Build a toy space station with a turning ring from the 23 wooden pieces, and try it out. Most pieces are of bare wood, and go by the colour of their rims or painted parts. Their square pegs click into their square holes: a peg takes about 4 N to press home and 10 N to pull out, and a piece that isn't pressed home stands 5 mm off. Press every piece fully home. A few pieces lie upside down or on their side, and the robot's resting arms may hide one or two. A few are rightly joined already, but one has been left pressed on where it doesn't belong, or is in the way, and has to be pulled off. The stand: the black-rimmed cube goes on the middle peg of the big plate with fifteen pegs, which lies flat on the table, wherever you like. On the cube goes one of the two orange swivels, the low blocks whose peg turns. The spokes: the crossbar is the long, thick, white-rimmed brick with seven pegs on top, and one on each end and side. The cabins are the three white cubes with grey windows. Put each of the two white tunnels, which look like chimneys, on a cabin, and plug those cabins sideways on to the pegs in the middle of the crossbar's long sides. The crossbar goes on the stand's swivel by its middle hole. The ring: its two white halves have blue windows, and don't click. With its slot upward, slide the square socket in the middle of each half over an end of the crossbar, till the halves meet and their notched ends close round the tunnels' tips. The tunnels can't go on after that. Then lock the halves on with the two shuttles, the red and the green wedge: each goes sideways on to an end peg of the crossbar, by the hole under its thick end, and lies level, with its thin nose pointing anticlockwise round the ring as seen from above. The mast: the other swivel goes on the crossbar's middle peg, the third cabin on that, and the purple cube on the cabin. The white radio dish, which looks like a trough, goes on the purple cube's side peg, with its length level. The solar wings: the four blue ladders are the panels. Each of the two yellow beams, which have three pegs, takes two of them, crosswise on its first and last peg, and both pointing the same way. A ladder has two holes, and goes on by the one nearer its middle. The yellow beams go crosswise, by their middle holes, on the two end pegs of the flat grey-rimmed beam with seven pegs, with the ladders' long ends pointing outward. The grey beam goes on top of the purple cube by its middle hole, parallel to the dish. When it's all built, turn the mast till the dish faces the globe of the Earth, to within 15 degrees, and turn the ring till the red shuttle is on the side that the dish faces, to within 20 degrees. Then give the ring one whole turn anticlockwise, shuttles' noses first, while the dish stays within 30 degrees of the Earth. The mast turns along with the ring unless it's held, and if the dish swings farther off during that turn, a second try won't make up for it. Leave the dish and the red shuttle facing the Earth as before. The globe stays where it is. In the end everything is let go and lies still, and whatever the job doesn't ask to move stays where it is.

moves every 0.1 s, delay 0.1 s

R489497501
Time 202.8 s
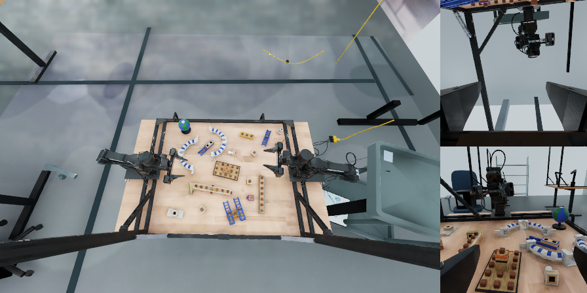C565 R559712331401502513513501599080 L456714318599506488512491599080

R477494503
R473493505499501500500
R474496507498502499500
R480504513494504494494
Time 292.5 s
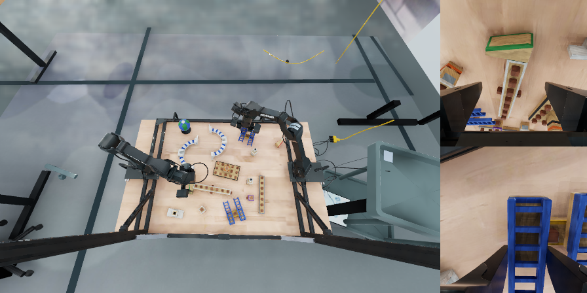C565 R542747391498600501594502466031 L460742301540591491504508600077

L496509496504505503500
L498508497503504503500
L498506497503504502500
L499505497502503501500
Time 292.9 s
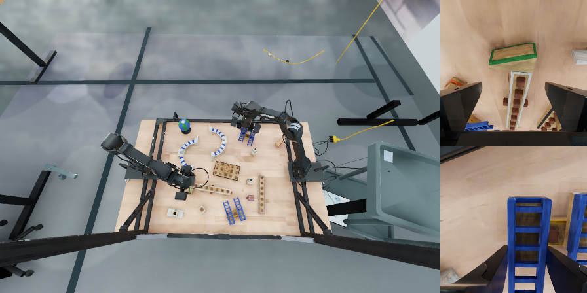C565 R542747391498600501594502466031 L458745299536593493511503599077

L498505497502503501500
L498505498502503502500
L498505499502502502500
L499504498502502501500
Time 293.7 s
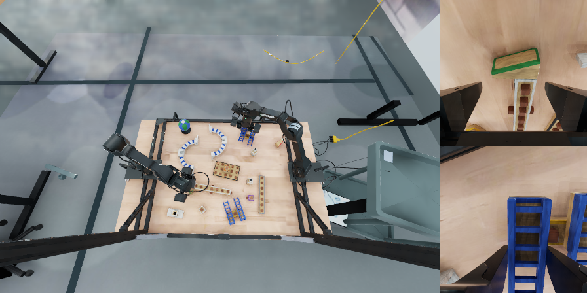C565 R542747391498600501594502466031 L457748298533594495516499599077

hold
R499502501
R500504501
R500505500500500499490
R500506499
R500506500
R500504499
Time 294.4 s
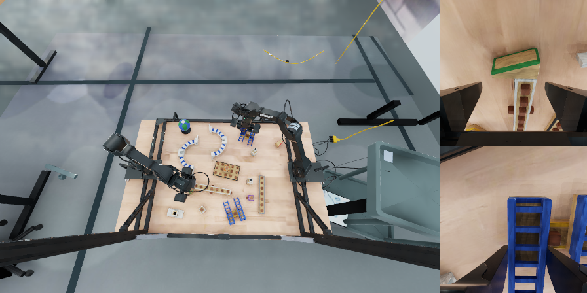C565 R542748391498600501594502466031 L457748298533594495516499599077

R500504500
R501505500
R501505499
R501505500
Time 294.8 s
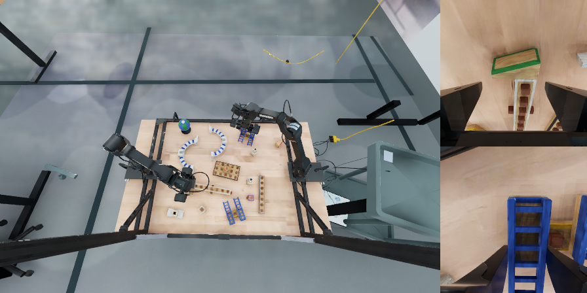C565 R542750391498600501594502466031 L457748298533594495516499599077

R500506499
R500505499
R501505499
R501505499499500499490
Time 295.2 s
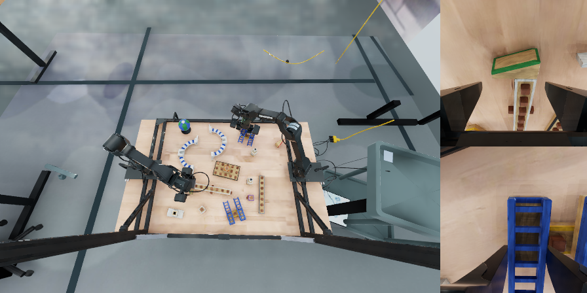C565 R542751391498600501594502466031 L457748298533594495516499599077

R501505499
R501506499
R502506499
R502506499499500499490
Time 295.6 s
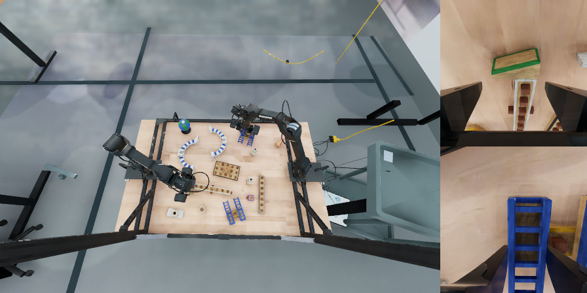C565 R542752391499600501594502466031 L457748298533594495516499599077

R502506498
R501506498499500498490
R500500500500500500490
R500500500
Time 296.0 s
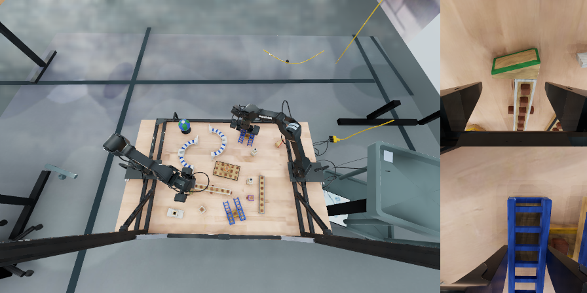C565 R542753391499600501594501466031 L457748298533594495516499599077

hold
R500502499
R501502500
R500501500 L499500499
R500499500499500499490
R500499500499500499507
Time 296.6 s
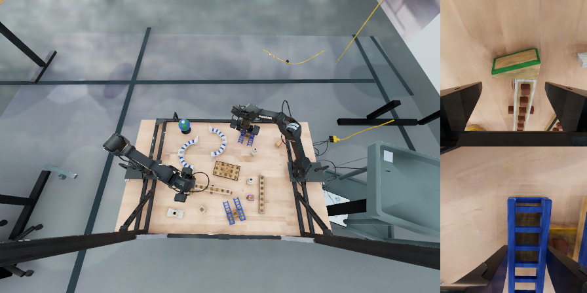C565 R542753391499600501594501466031 L457748298533594495517499599077

hold
hold
hold
hold
R500499501500500500524
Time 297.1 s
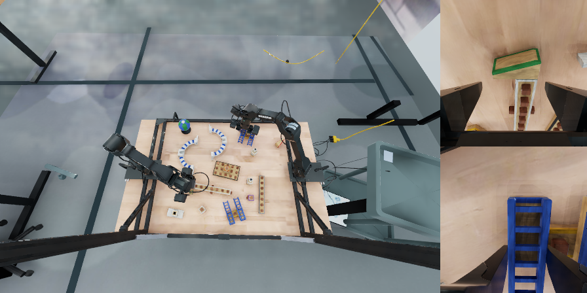C565 R542753391499600500594501466031 L457748298533594495517499599077

R500500500500499500524
R500500500500500500516
hold
hold
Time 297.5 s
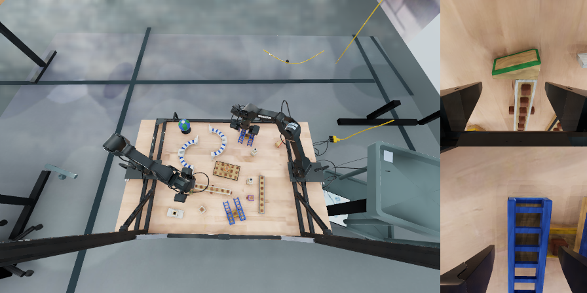C565 R542753391500600500594500466054 L457748298533594495517499599077

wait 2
R500489500
R501479500
R500473500
R501474499
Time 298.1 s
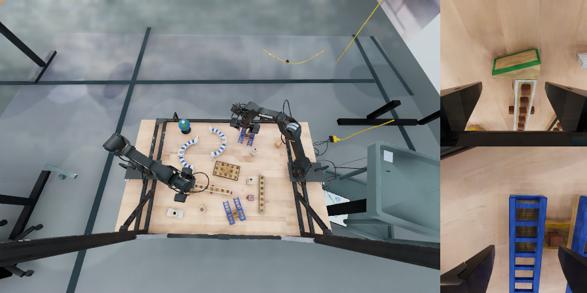C565 R542748391500600500594500466054 L457748298533594495517499599077

R491476491500494500500
R482478482500488500500
R482484482500488500500
R483489480500487499500
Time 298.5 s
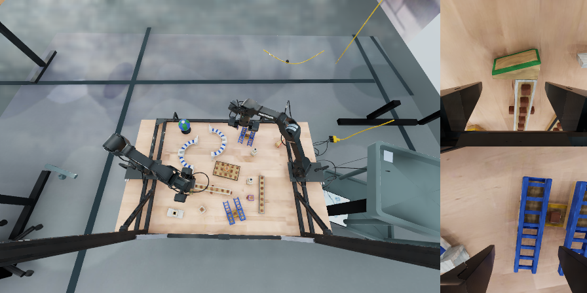C565 R537738387500600500597500476054 L457748298533594495517499599077

R480490477500485500500
R484492481500488500500
R485494479500488500500
R483494475500486500500
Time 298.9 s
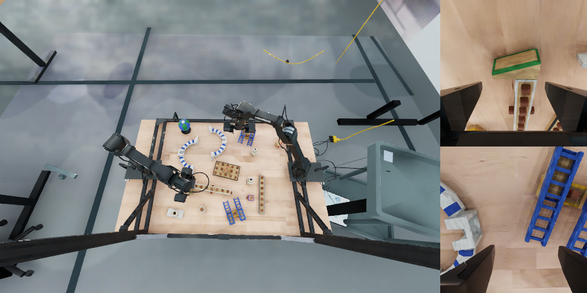C565 R530734379500600500600500493054 L457748298533594495517499599077

R486495479500488500500
R487496479500488500500
R485496474500486499500
R487498477500488499500
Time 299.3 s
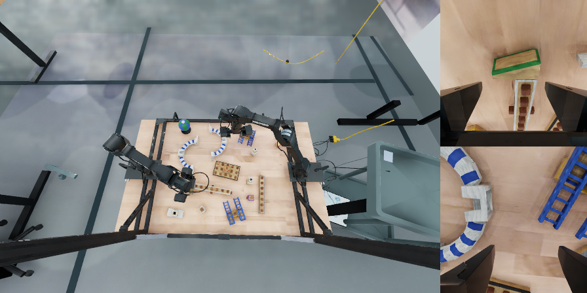C565 R524732371500600500599500510054 L457748298533594495517499599077

R489498477500488500500
R488499474500486500500
R489499477500488500500
R490500477500488500500
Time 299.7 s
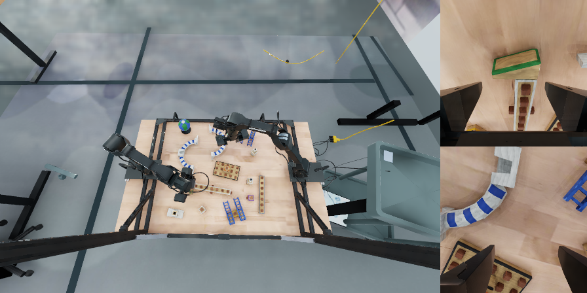C565 R518732360500600500596500529054 L457748298533594495517499599077

R489501473500486500500
R490500476500488500500
R492500476500488500500
R491501472500486500500
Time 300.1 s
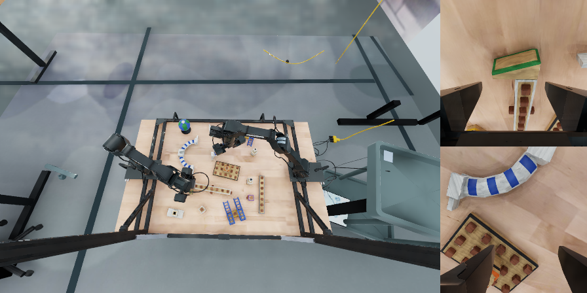C565 R514732351500600500589500545054 L457748298533594495517499599077

R492503475500488500500
R493503475500488500500
R493504471500486500500
R493503474500488500500
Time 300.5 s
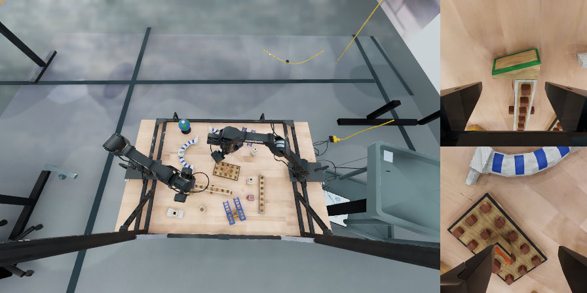C565 R511732340500600499580500559054 L457748298533594495517499599077

R494504474500488500500
R495505471500486500500
R496504474500488500500
R496506473500488500500
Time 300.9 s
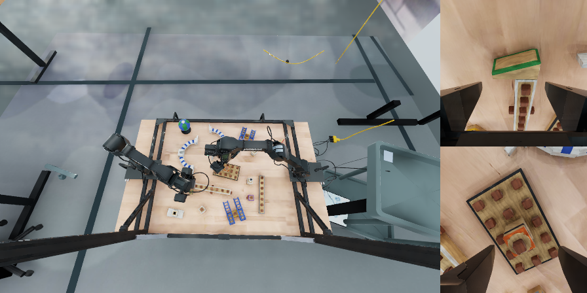C565 R509734329500600499568500574054 L457748298533594495517499599077

R496507471500487500500
R497506473500488500500
R498507474500488500500
R498509471500487500500
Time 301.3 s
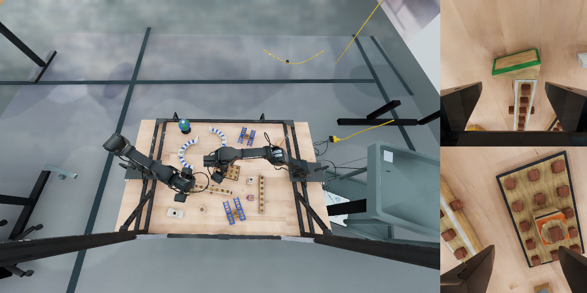C565 R507736318500600499555501584054 L457748298533594495517499599077

R499509472500488500500
R501511473500488500500
R501512473500488501500
R501512473500487500500
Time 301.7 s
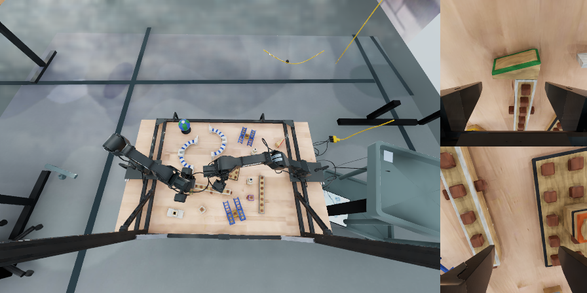C565 R507741307500600499540501592054 L457748298533594495517499599077

R501510478500490500500
R501509485500493500500
R501509487500494500500
R501508490500496500500
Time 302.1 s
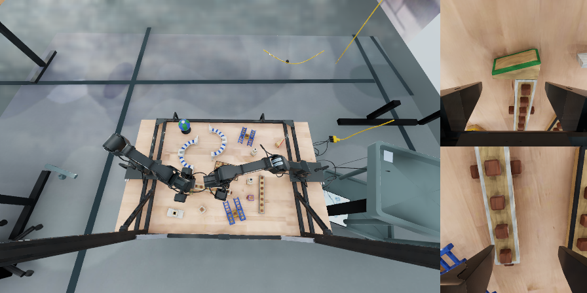C565 R507744299500600499528501596054 L457748298533594495517499599077

R501507492500497500500
R502506493500497500500
R501504495
R501503495500498500500
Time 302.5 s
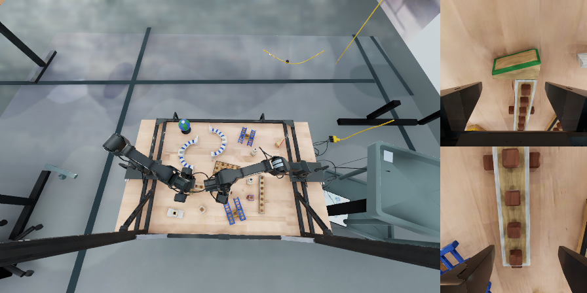C565 R508747296500600499523501597054 L457748298533594495517499599077

R500503496500498500500
R501504496500498500500
R501503496500498500500
R501503497
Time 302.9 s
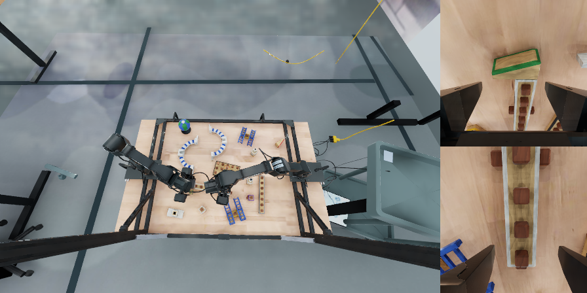C565 R508748294500600499521501598054 L457748298533594495517499599077

R500500499
hold
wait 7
R500509500500499500500 L501508501
R500516500 L502515501
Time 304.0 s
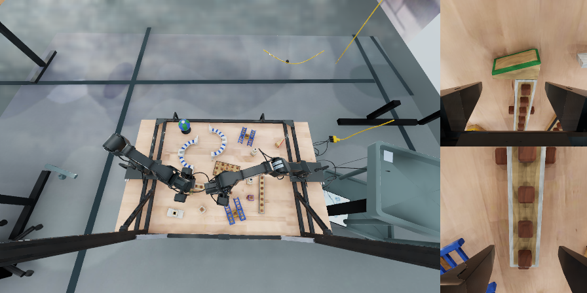C565 R508749293500600499520501598054 L457749298533594495517499599077

R500516500 L501515501
R500512500 L501512499
R500510500 L501510499
R500509500 L502509499
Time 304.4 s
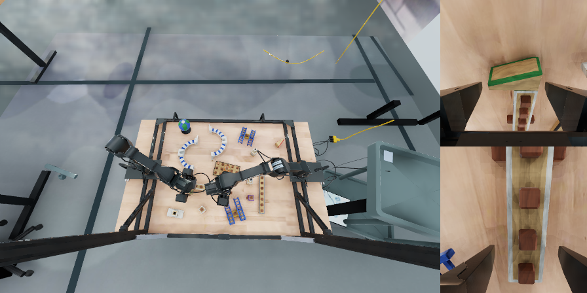C565 R508754293500600499519501598054 L458754298533594495516499599077

R501509501 L501507500
R500506501 L501505500
R500504500 L501504499
R500504500 L501504499
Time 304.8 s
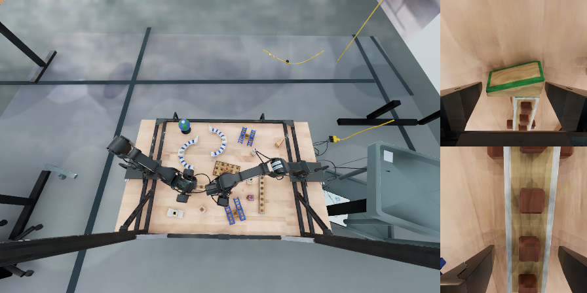C565 R508757293500600499519501598054 L458756298534594495516499599077

R500504500 L500504499
R500504500 L501504500
R500504500 L501504499
R501503500 L500503500
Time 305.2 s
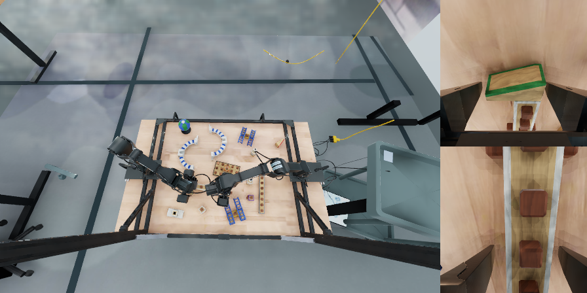C565 R508759293500600499519501598054 L459758298534594495516499599077

hold
R500500501501500500460 L500500499500500500460
R500500500501499500460 L500500499500500500460
R500500500500499500460 L500499499500500500460
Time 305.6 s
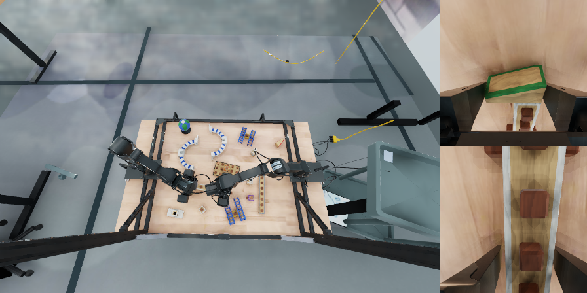C565 R508759293500600499519501598036 L459758298533594495516499599064

R500500500500500500470 L500499500500500500460
R501501500500500500470 L500500500499500500460
R500500501500500500470 L501500500500500500460
hold
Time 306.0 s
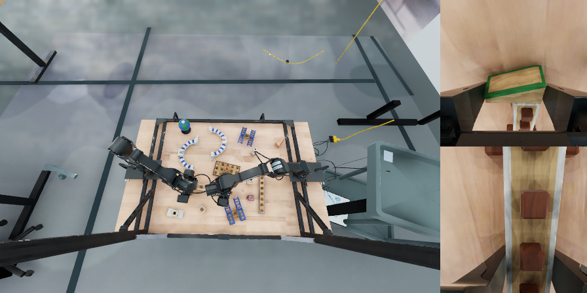C565 R508759293500600499519501598031 L459758298533594495516499599063

hold
hold
hold
R502501499
R505502498500500498490
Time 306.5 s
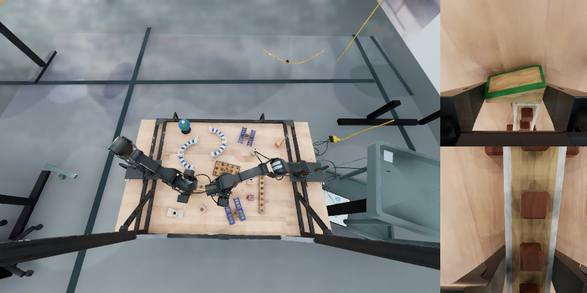C565 R508759293500600499518501598031 L459758298533594495516499599063

R506502498500500497490 L496502501500500502490
R505503498500499497490 L493504502501500503490
R504503497 L491506502501501504490
R504503498 L490506503501501504490
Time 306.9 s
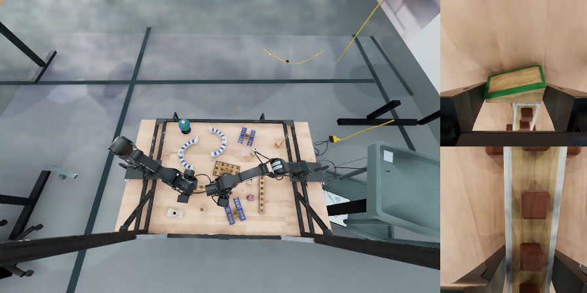C565 R508759293500600499518501598031 L459758298533594495516499599063

R504503498 L488506504501500503490
R504502498 L487505503
R503502499 L487504503
R503502499 L488505504501500503490
